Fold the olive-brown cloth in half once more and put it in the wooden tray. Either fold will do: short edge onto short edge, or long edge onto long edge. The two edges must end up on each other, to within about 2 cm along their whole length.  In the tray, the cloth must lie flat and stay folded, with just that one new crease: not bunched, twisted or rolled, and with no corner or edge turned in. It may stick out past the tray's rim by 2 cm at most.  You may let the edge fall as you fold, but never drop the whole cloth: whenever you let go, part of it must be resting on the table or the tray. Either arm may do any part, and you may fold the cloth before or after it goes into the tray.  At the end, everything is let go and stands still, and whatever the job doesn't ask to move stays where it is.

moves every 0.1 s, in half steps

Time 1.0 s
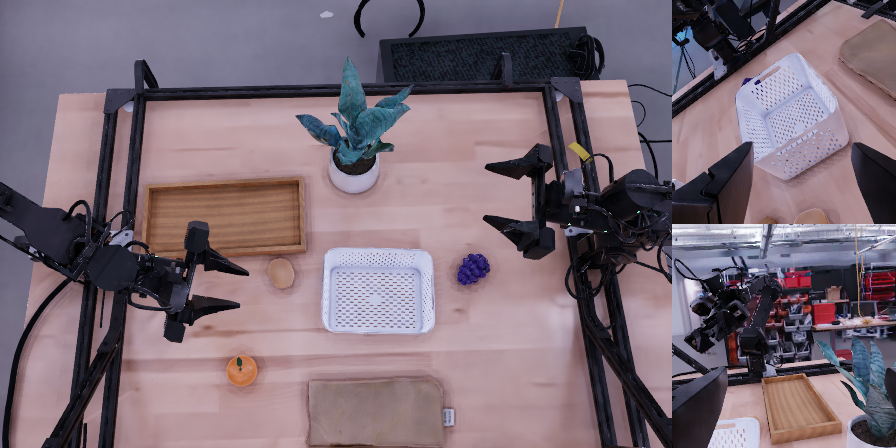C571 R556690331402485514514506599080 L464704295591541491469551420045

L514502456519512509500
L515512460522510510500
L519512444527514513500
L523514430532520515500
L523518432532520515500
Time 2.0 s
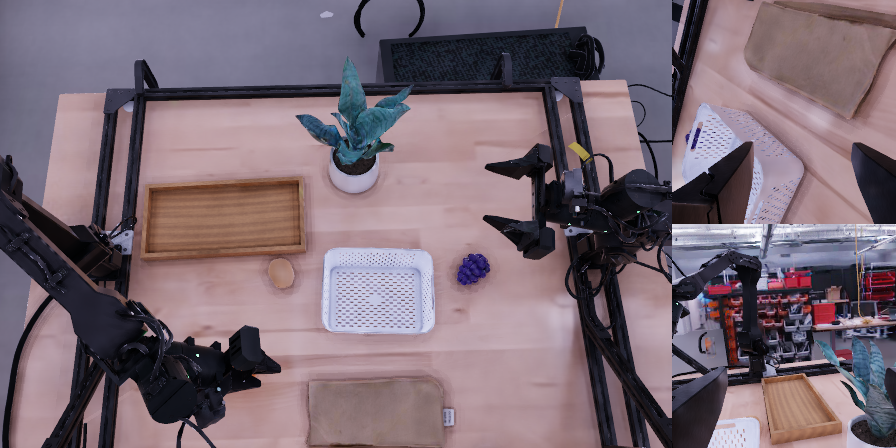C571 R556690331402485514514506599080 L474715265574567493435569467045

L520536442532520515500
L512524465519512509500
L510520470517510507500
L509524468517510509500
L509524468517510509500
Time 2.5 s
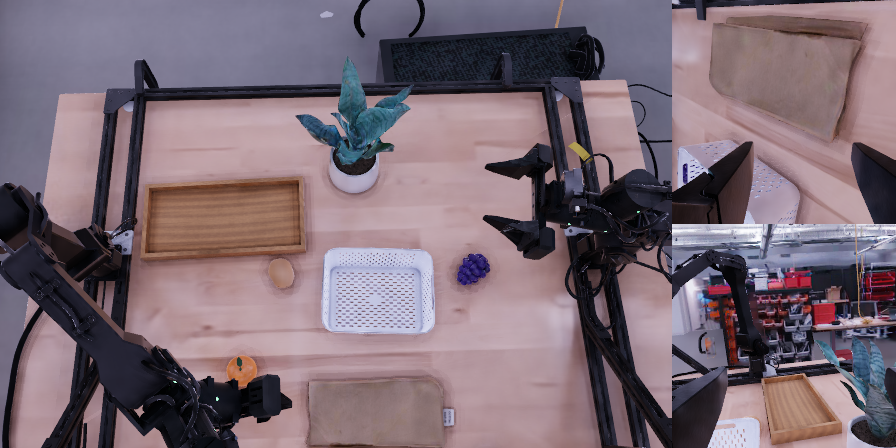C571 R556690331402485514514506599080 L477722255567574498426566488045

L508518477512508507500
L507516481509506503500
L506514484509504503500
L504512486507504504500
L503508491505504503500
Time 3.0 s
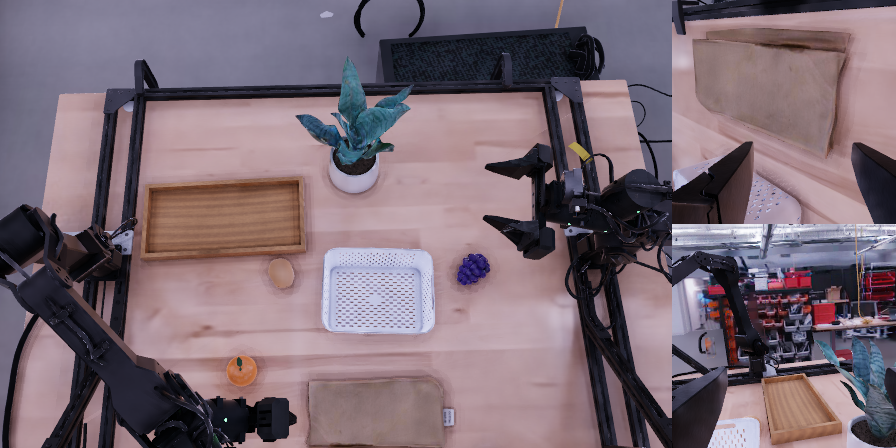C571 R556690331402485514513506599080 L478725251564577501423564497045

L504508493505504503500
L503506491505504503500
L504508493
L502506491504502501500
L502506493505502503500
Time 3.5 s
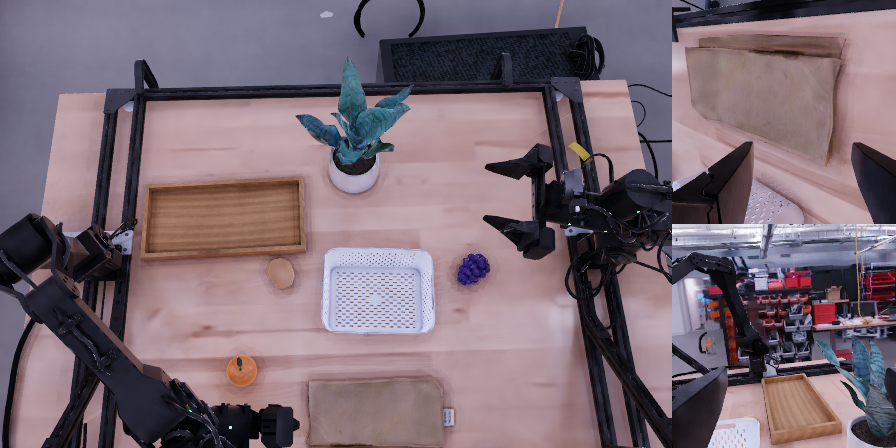C571 R556690331402485514513506599080 L479727249563578502422563501045

L501502496
hold
hold
hold
L511526503
L520550504
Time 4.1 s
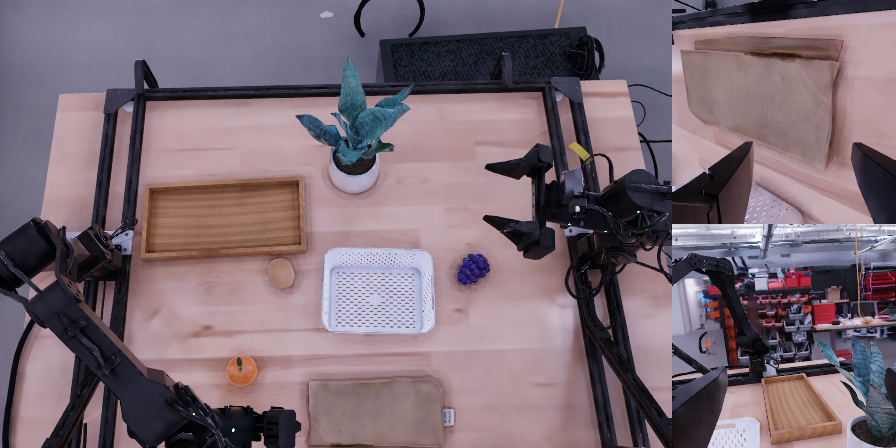C571 R556690331402485514513506599080 L479728249562578502422562502045

L525566507500498500500
L526566505
L522554504500498500500
L520542502
L520536502
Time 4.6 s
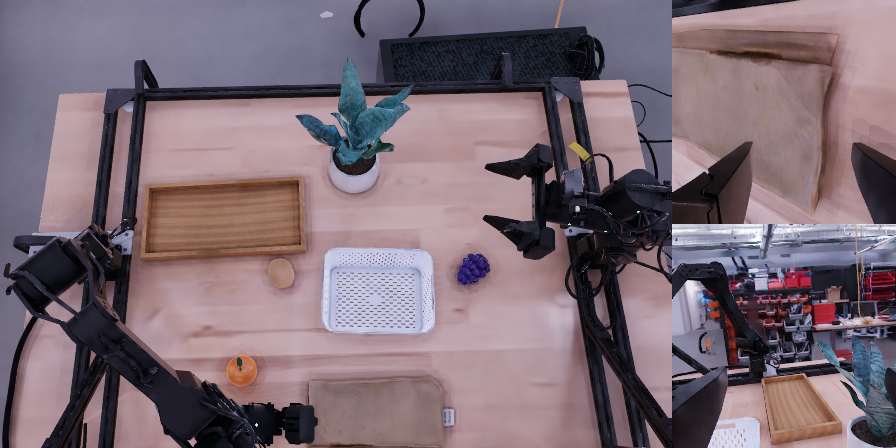C571 R556690331402485514513506599080 L485743250562578503422562501045

L513524502
L513520502
L515520502
L513518500
L513514500500498500483
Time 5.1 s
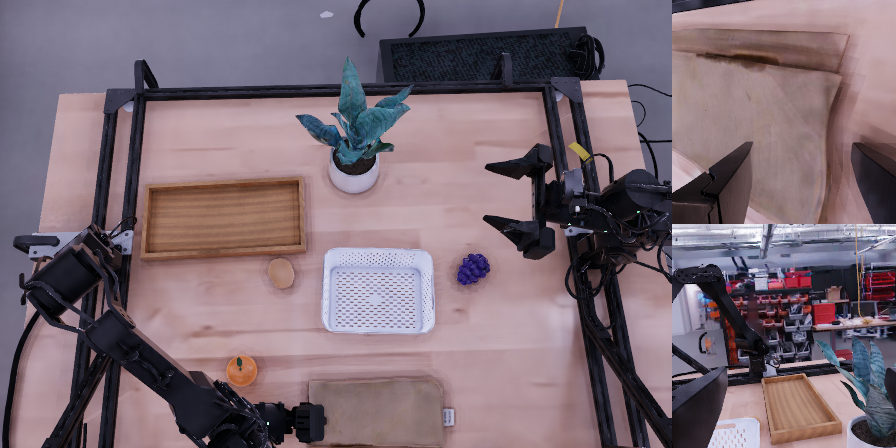C571 R556690331402485514513506599080 L489748250562578503422562501042

L510514499500498500483
L506512500501500502489
L504508501
L502510501500500500482
L501512502502500499483
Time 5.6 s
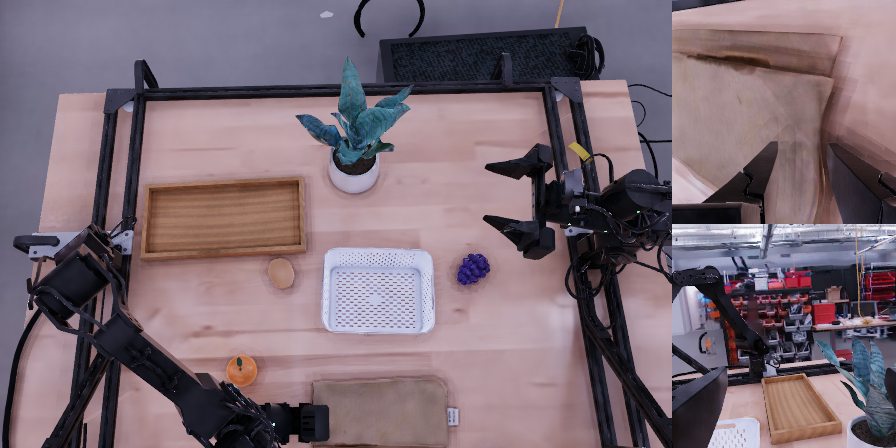C571 R556690331402485514513506599080 L491750250563578503422563500017

L497512503502500501489
L499510502501500502486
L501510502500500500487
L499510502501500502490
L497508503501500502490
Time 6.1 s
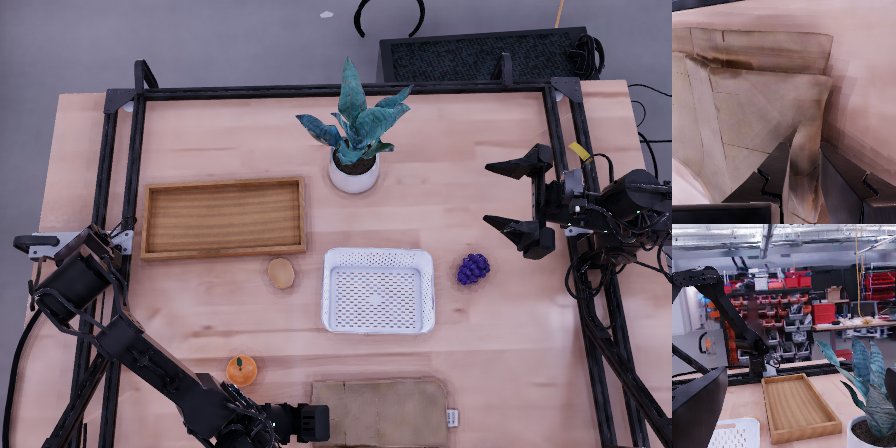C571 R556690331402485514513506599080 L491751250563577503423563500011

L497508503501500502490
L497508503
L497510503
L497508503
L497508503
L497508503
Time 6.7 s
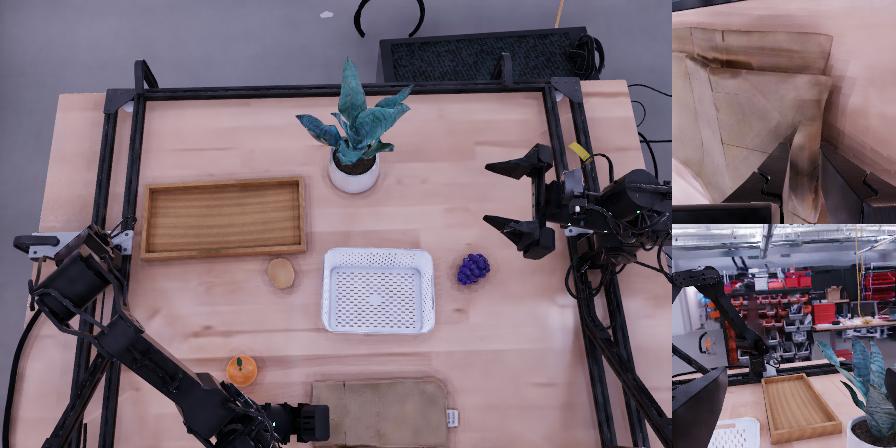C571 R556690331402485514513506599080 L491751250564577503423564500011

L495510504
L495510504
L497508503
L497508503
L497508503
L495508504
L495508504
L497508503
L497510503
L497508503
L495508504
L497508503
L503482503
L507456502
L511430501
L514416498
L502408501
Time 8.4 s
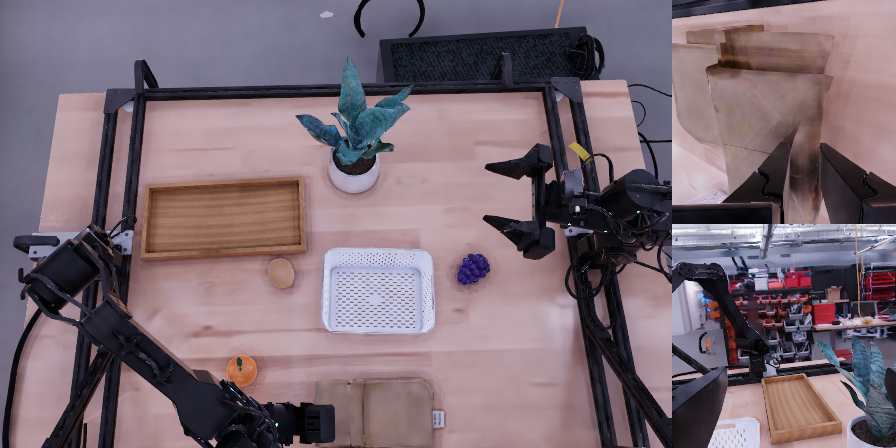C571 R556690331402485514513506599080 L493738250562579503421562500010

L494400502
L481394499
L473390500
L467388502
L465388502
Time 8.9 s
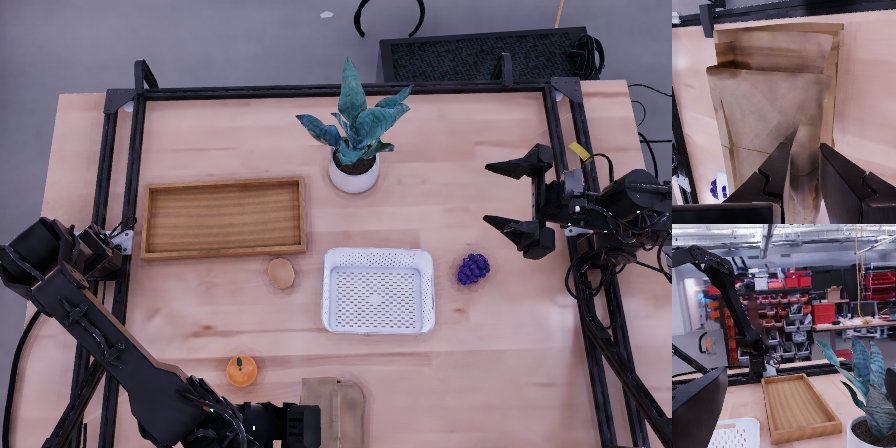C571 R556690331402485514513506599080 L487711250562579503421562501010

L459396517
L451402532
L453426544501500502490
L456450547
L459464550501498504490
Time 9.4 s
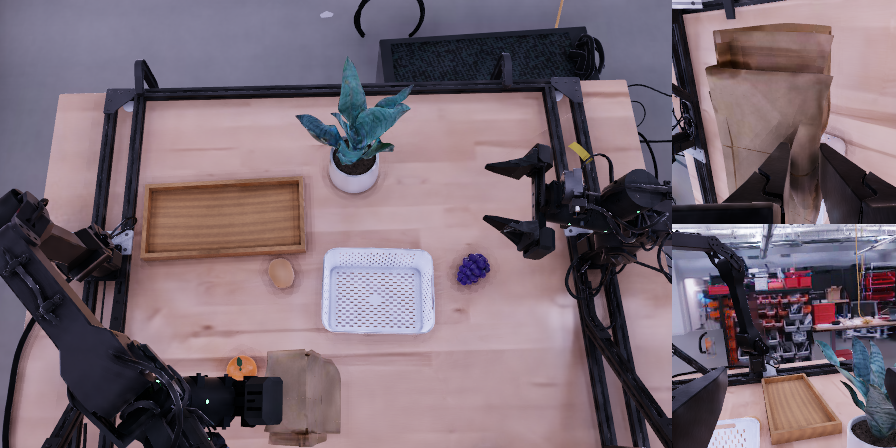C571 R556690331402485514513506599080 L477692258561579504421561501010

L474478531
L475488535
L467492550499500502490
L460488562
L474492539
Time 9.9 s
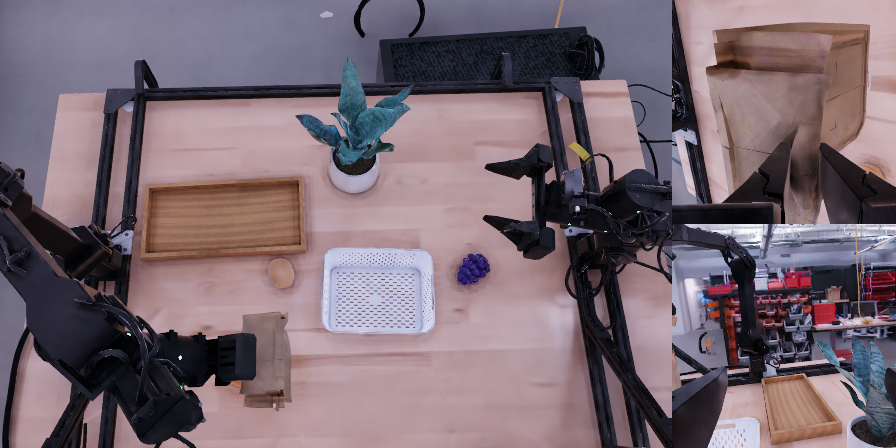C571 R556690331402485514513506599080 L470688269559580504419559500010

L475498541499498502490
L468500552499498504491
L461500564
L477500540
L477500540501500502491
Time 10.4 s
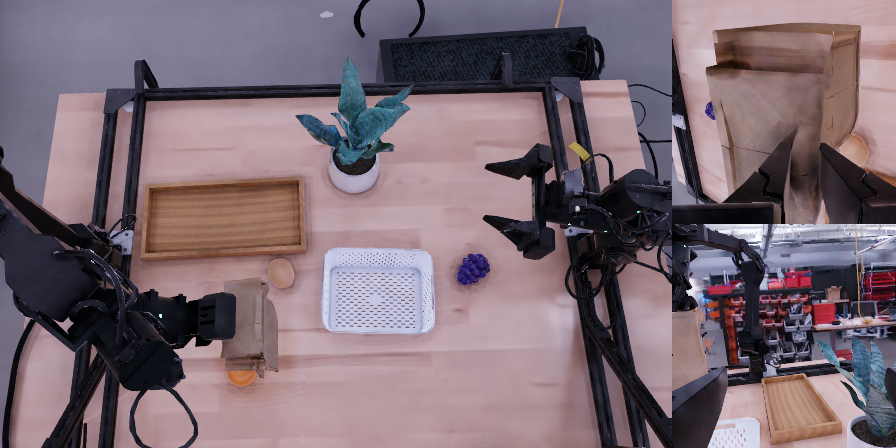C571 R556690331402485514513506599080 L462687281557582504418558499010

L468500552499500504491
L461500564
L475500541
L475500541501500502491
L468500552501500504491
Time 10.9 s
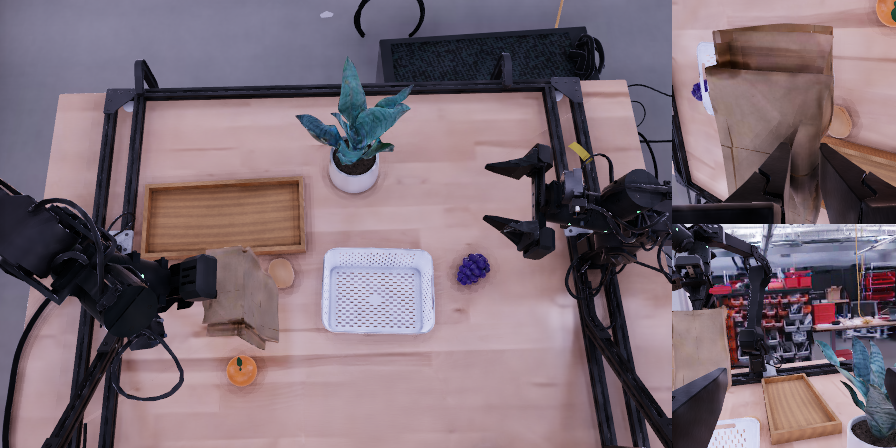C571 R556690331402485514513506599080 L455687294555583504417556498010

L461500566
L475500541499500502491
L474500539
L467502550499498504491
L459502565
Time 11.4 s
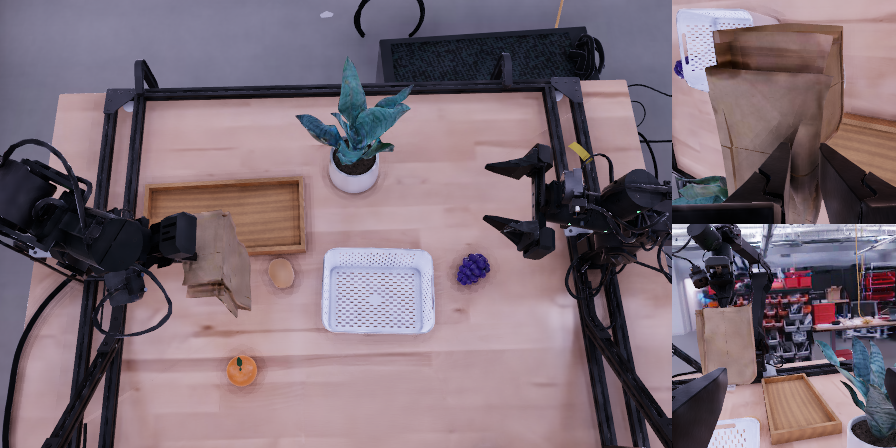C571 R556690331402485514513506599080 L446687307553585504415553497010

L475502541
L474506539501500502491
L464512548
L462512555499500504491
L462516553
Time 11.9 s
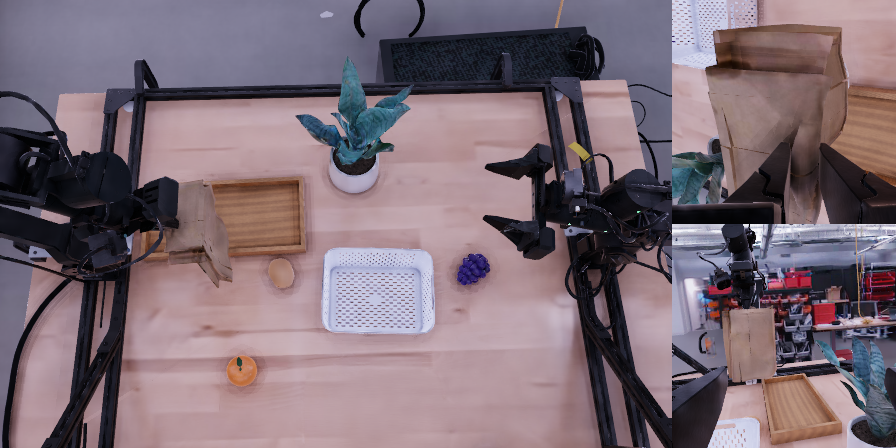C571 R556690331402485514513506599080 L438689319551586503414551496010

L460520556
L470516540501502502491
L475516535
L474518533501500502491
L474518531
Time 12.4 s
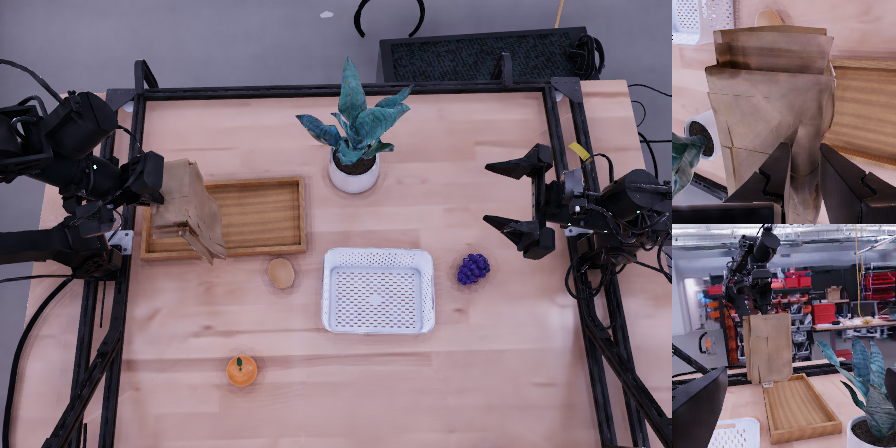C571 R556690331402485514513506599080 L431694330549587502413549497010

L480514525501500502491
L489508514
L493508511
L491506513
L489508514
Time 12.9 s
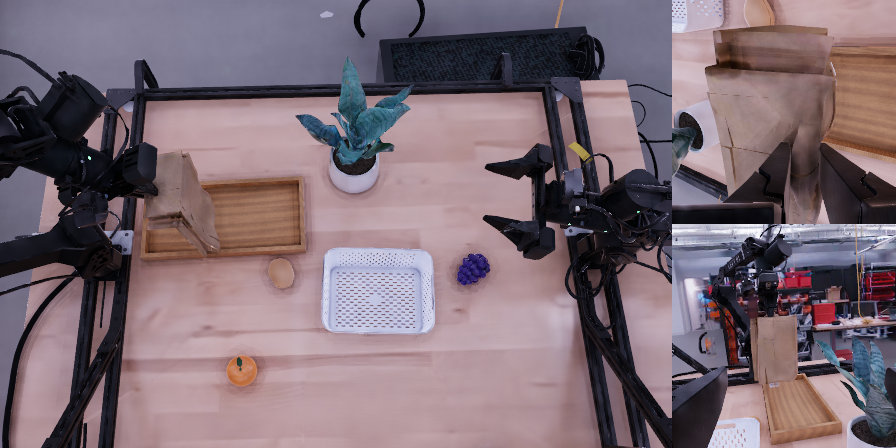C571 R556690331402485514513506599080 L428696334549587502413549496010

L492506509
L494506508
L494506506499500502491
L494506506
L494504506
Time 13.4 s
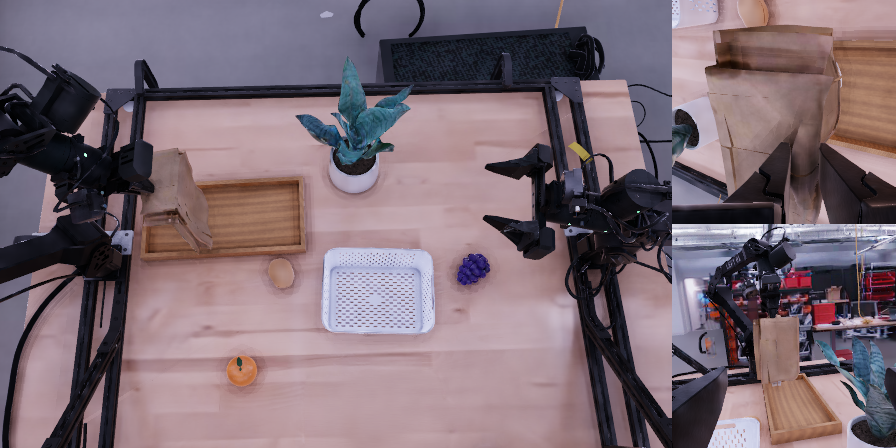C571 R556690331402485514513506599080 L426697335549587503413549496010

L495504506
L497502503
hold
hold
hold
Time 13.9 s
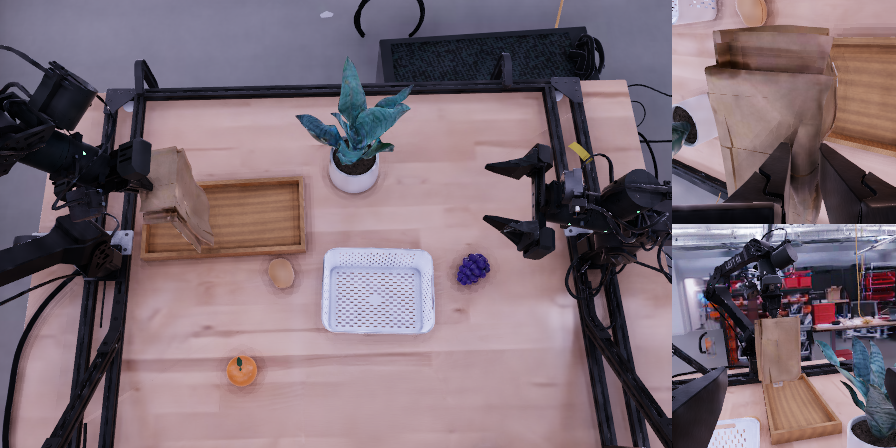C571 R556690331402485514513506599080 L425697336549587503413549496010

hold
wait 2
L499514517
L498530536
L502548533
L504556522
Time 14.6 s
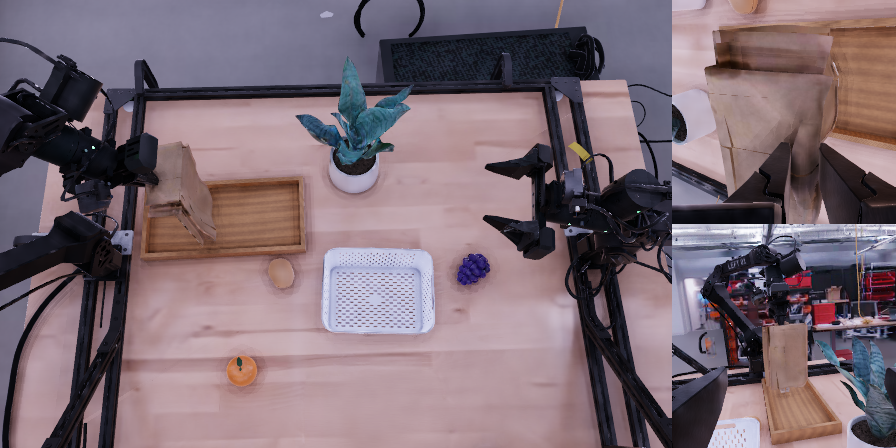C571 R556690331402485514513506599080 L425702341549587502413549497010

L514558511
L525554505
L547536503
L564518504
L557508503
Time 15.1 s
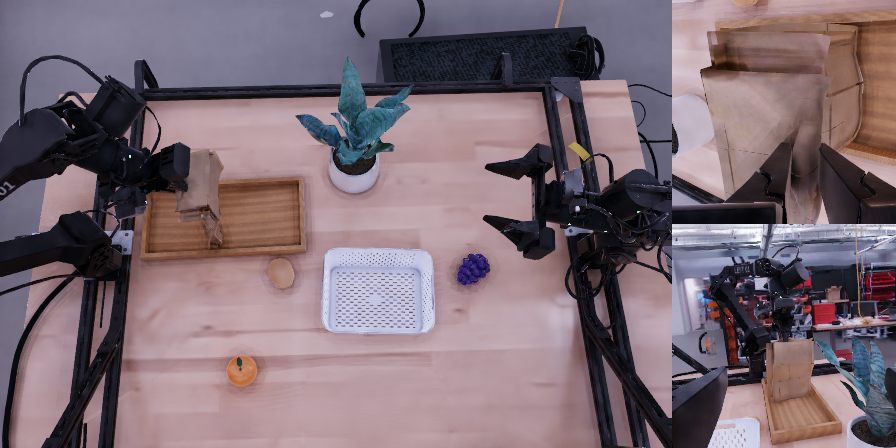C571 R556690331402485514513506599080 L436713342548587502413549496009

L557510503
L566512503
L559508503
L557514503
L562520504
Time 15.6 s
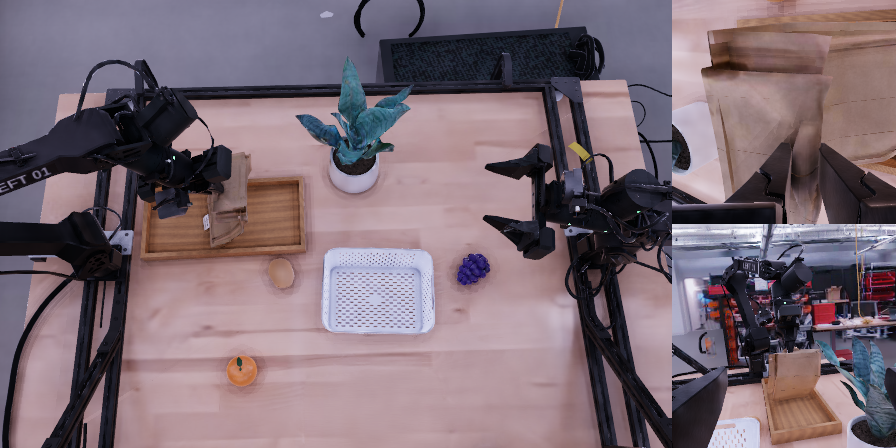C571 R556690331402485514513506599080 L449716343547588501412547496009

L555518502
L551528503
L554540505
L545534503
L521544502
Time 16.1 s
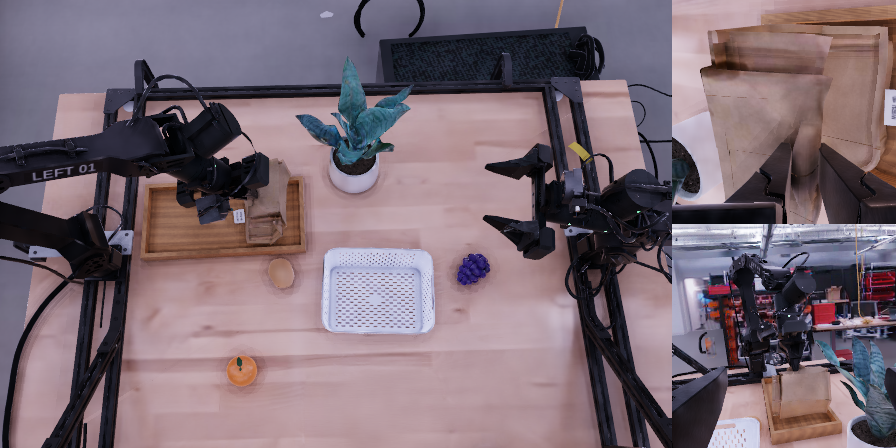C571 R556690331402485514513506599080 L462724344547588502412547496009

L504564501
L500548500
L475532499500500508491
L450530501500498513491
L439536498498498515491
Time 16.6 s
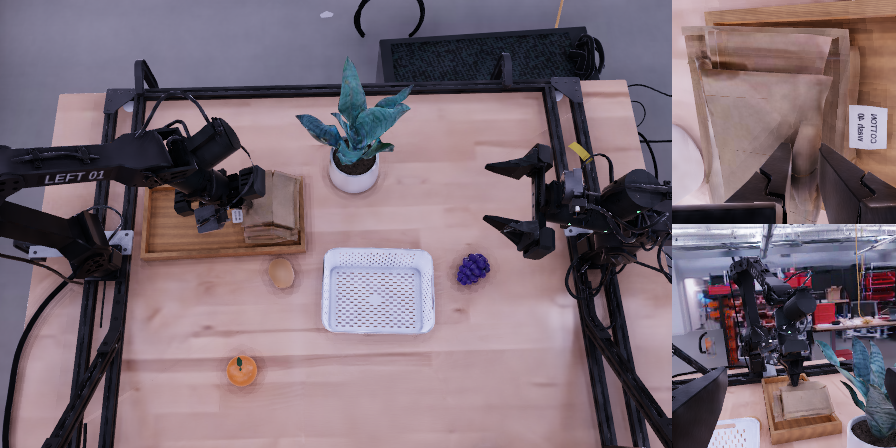C571 R556690331402485514513506599080 L456736343542591501409542495009

L444528496500500513491
L466514498500502508491
L472512498500502506491
L471514500500500506491
L468516499500498506491
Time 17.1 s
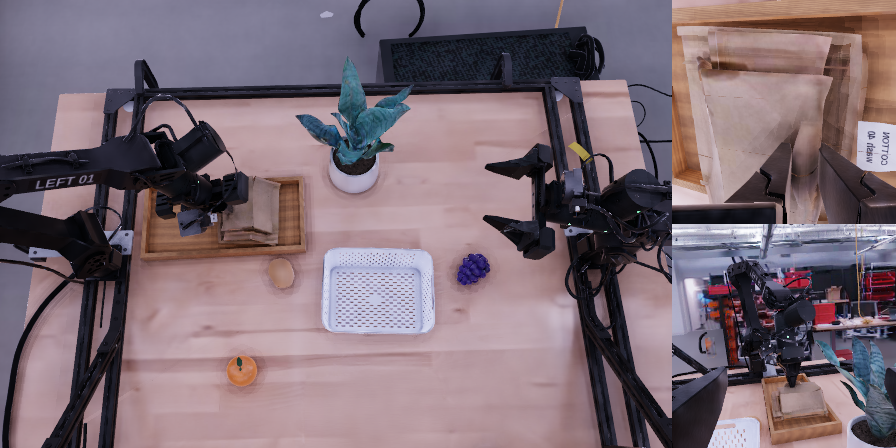C571 R556690331402485514513506599080 L447740343535594501407535496009

L481508499
L483508499501500504491
L485508500
L485506500
L487506500499500502491
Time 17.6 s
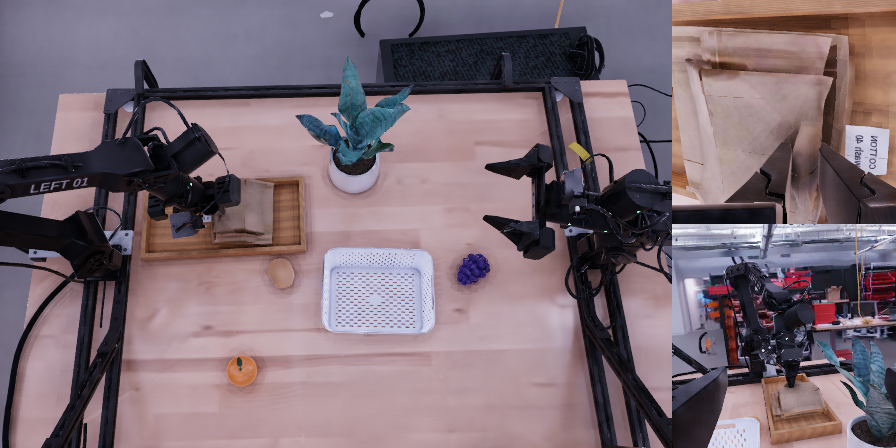C571 R556690331402485514513506599080 L443742343533594501406533496009

L489504499
L491504498
L489506499501500502491
L490506501
L494502500
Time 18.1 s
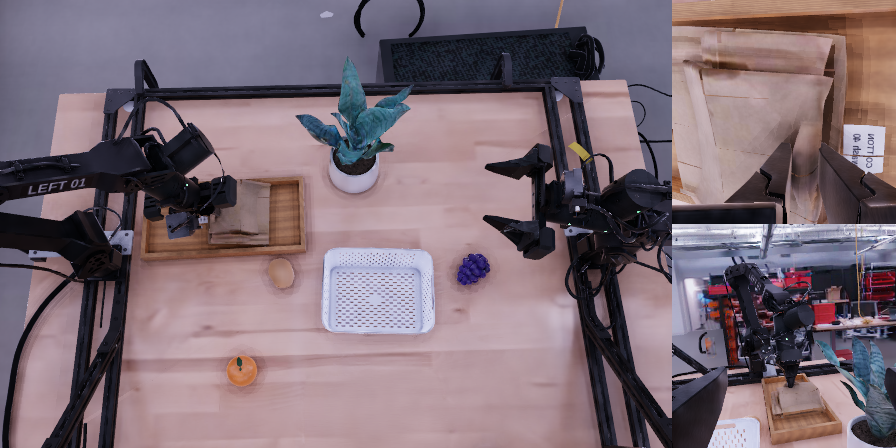C571 R556690331402485514513506599080 L442742343533595501406533496009

L496502499
hold
hold
hold
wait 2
L498502501501500502523
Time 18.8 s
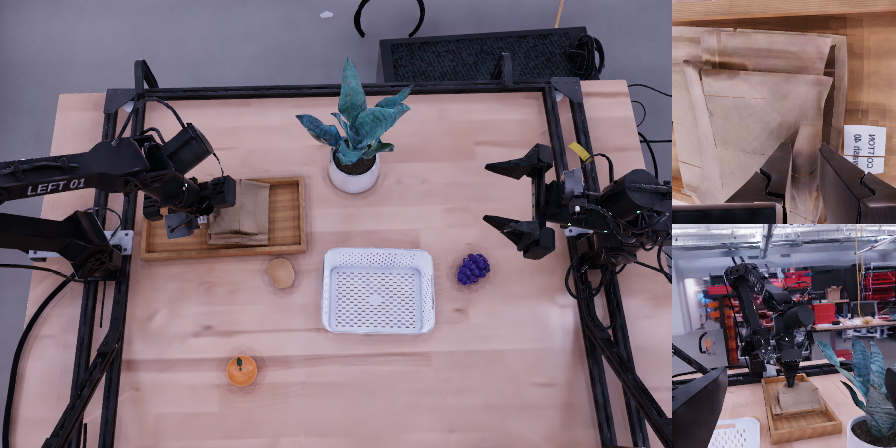C571 R556690331402485514513506599080 L441742343532595501405532496011

L496502499501500502523
L492498500500500500519
L492494500
L489476499
L487460498
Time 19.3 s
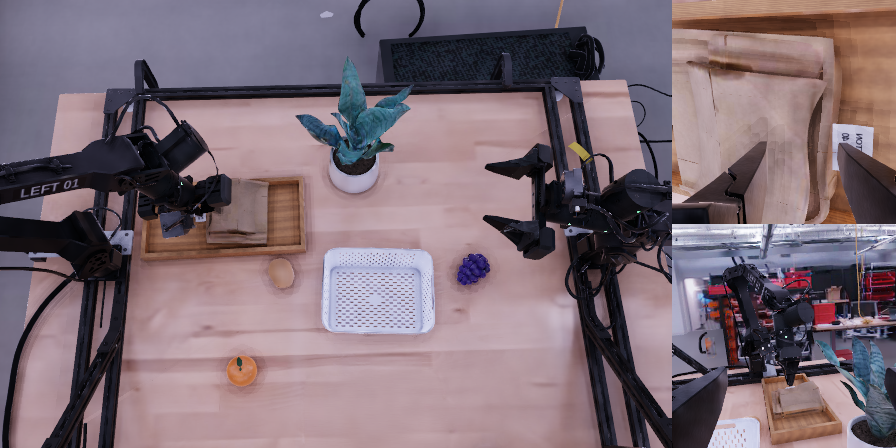C571 R556690331402485514513506599080 L439740343532595501405532496031

L488440493
L487430491
L486416488
L483408484
L485420486
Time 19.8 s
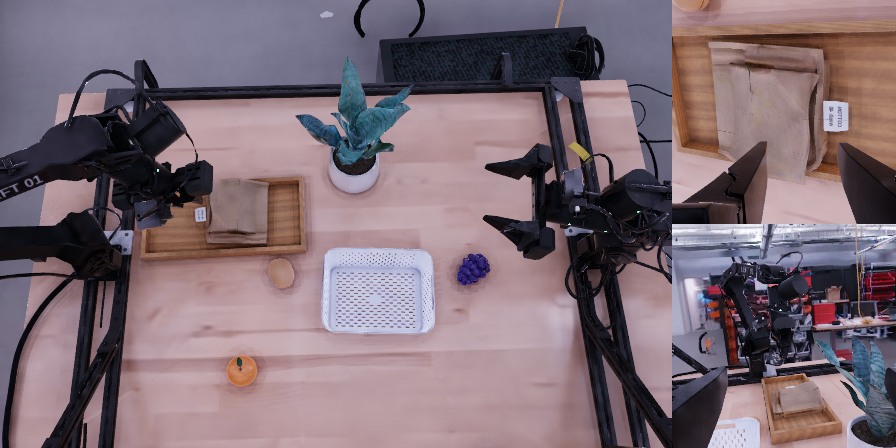C571 R556690331402485514513506599080 L435721340532595501405532496031

L490438488
L496468495
L499488498
hold
hold
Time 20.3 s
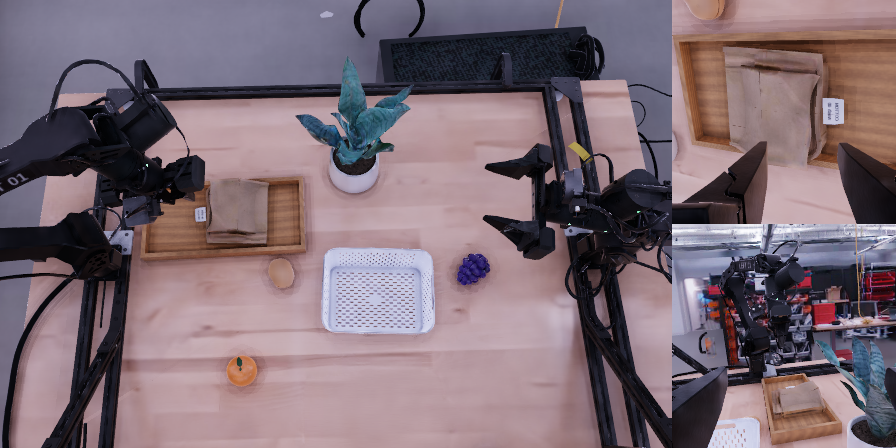C571 R556690331402485514513506599080 L434715339532595501405532496031

hold
hold
hold
hold
hold
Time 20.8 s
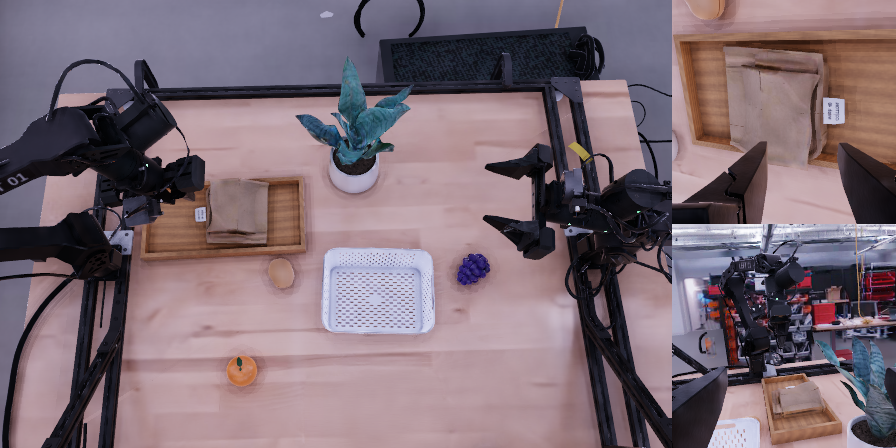C571 R556690331402485514513506599080 L434715339532595501405532496031

hold
hold
hold
hold
hold
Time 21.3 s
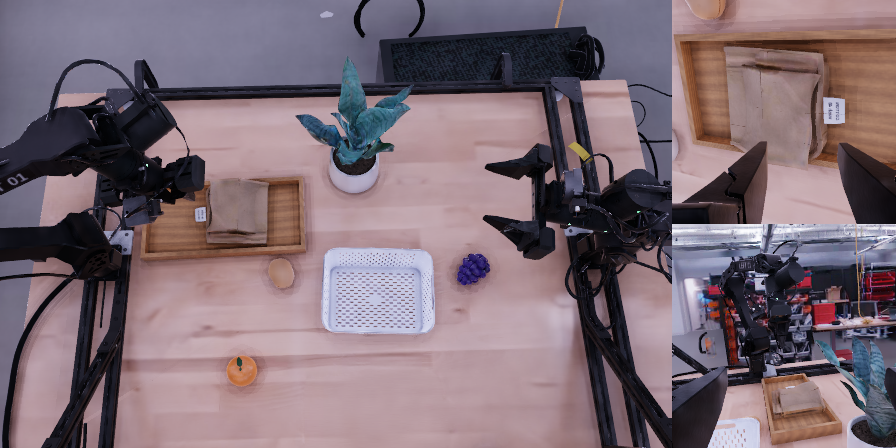C571 R556690331402485514513506599080 L434715339532595501405532496031

done
